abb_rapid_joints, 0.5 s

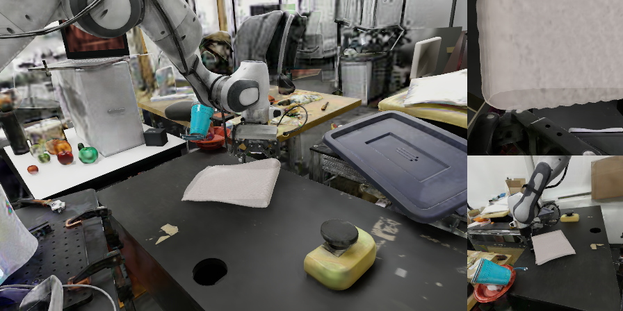R joints 1 54 8 -86 -10 139 -34, 687 97 3, -2 0 -100, -72 69 1, 87. Camera 224 -651 477, 41 81 -43, 87 -49 -9
MoveAbsJ [1.1,54.0,7.7,-86.2,-10.3,139.2,-34.0], vmax, fine, tool0;
g_MoveTo 87.5;

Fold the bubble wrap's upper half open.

MoveAbsJ [-2.9,43.8,5.3,-104.6,-7.8,148.9,-28.0], vmax, fine, tool0;
